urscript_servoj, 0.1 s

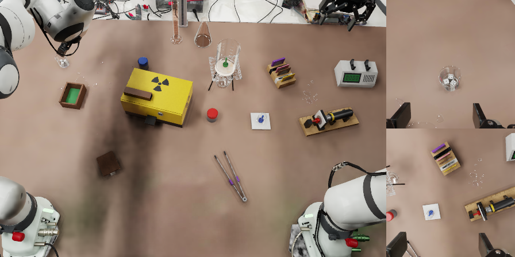R joints 8 -1 -7 -95 5 91 8, 537 -486 452, -8 9 -99, -14 -99 -8, 88. L joints -15 29 2 -103 40 128 -110, 669 495 155, 16 49 -85, 95 -33 -1, 78. Camera -198 -30 1184, 44 -1 -90, 2 -100 2
servoj([0.1376, -0.0125, -0.1152, -1.6649, 0.0950, 1.5952, 0.1351]) # right
rq_move(0) # right
servoj([-0.2560, 0.5012, 0.0347, -1.7892, 0.6978, 2.2312, -1.9133]) # left
rq_move(31) # left

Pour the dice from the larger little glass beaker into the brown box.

servoj([-0.3128, 0.5703, 0.0817, -1.7780, 0.8523, 2.2252, -2.0620]) # left
